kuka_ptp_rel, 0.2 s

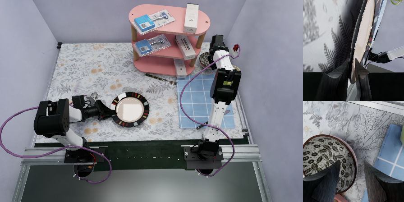R joints -9 133 112 -40 25 63, 537 -439 56, 36 -50 -79, -93 -27 -26, 41. L joints 7 93 17 22 61 -40, 228 171 18, 39 -83 -40, 17 -36 92, 9. Camera -186 -13 970, 46 -3 -89, -2 -100 2

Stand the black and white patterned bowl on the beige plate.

R: PTP_REL {A1 0.03, A2 -0.11, A3 -0.15, A4 0.00, A5 -0.01, A6 0.02}
R: GRIP(40.2)
L: GRIP(0.0)
